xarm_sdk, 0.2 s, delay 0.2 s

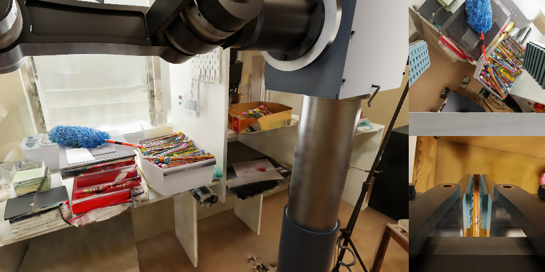R 549 -123 292, 26 -13 -96, -2 -99 12, 6. L 297 493 616, 55 -2 -84, 50 -79 34, 84. Camera -302 599 517, 78 -54 -33, -57 -82 0
right.set_servo_cartesian([549.2, -123.4, 291.8, 172.6, -15.1, 0.8])
right.set_gripper_position(61)
left.set_servo_cartesian([296.5, 493.3, 616.5, 157.6, -25.2, 42.1])
left.set_gripper_position(846)

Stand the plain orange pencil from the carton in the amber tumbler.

right.set_servo_cartesian([540.5, -118.3, 329.5, 163.0, -28.9, 14.5])
right.set_gripper_position(23)
left.set_servo_cartesian([296.3, 493.3, 616.3, 157.7, -25.2, 42.1])
